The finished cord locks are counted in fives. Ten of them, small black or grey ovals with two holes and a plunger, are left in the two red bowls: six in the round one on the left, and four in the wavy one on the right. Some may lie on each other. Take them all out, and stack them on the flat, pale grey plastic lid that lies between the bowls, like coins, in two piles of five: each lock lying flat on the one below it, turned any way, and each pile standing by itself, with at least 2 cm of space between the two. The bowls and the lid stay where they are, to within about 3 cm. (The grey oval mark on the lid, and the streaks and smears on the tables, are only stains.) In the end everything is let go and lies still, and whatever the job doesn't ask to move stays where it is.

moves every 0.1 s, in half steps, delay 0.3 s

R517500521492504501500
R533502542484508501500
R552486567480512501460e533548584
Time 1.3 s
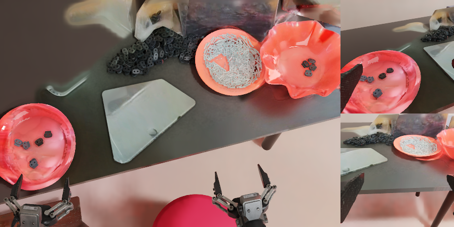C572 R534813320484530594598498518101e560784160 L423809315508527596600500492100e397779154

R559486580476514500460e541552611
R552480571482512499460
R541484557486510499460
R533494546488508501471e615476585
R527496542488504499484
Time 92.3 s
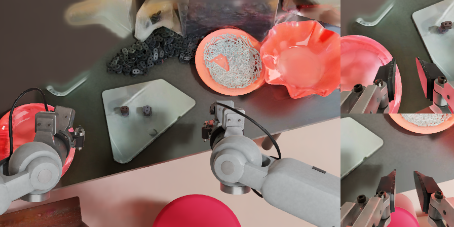C572 R525816346500587550600500500026e604732265 L438814343506587549599500486025e359722258

hold
hold
hold
hold
hold
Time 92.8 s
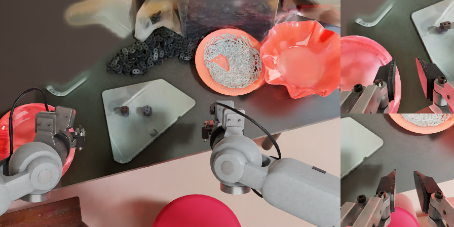C572 R525816346500587550600500500026e604732265 L438813343507587549599500486025e359722258

hold
hold
hold
hold
hold
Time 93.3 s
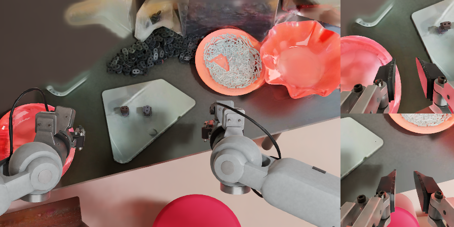C572 R525816346500587550600500500026e604732265 L438813343507587549599500486025e359722258

hold
hold
hold
hold
hold
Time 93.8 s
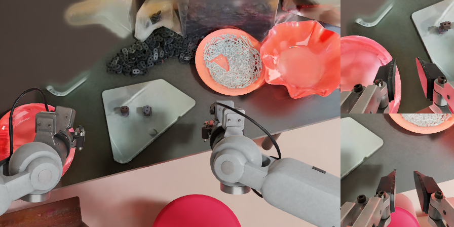C572 R525816346500587550600500500026e604732265 L438813343507587549599500486025e359722258

done
